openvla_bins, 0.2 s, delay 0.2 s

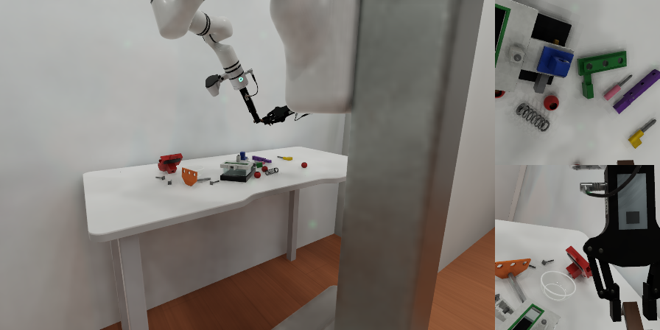R 71 -171 983, -90 40 16, -12 -59 80, 13. L 35 -179 973, 41 70 58, -13 -59 80, 26. Camera 273, 0 -97 -24

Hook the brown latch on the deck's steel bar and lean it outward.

128 128 128 128 128 128 2 130 131 130 128 128 128 107
